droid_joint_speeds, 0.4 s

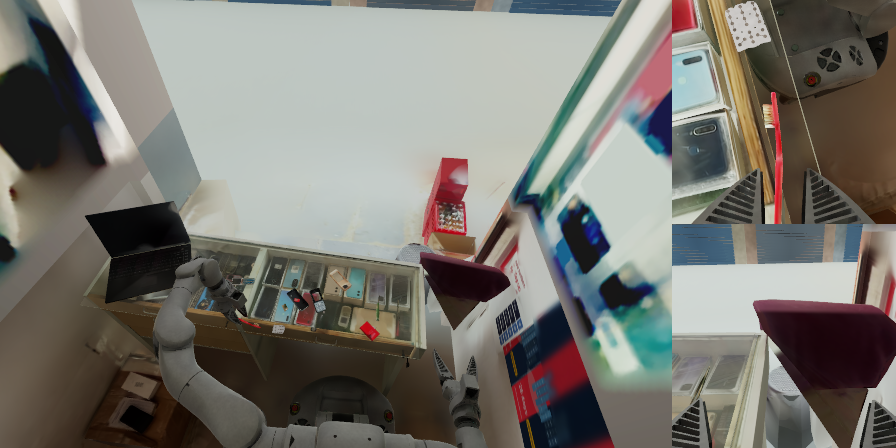R joints -143 3 30 -163 26 -23 5, 344 -367 167, 93 -11 -36, -12 -99 0, 119. L joints -25 64 122 -56 -20 -34 -74, 480 449 42, -9 -21 -97, -94 34 1, 31. Camera -76 35 1283, 67 3 -74, 7 -100 2

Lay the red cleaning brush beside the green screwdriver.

[0.00, 0.00, 0.00, 0.00, 0.00, 0.00, 0.00, 0.01, 0.00, 0.00, 0.04, -0.02, 0.01, 0.00, 0.06, 0.72]
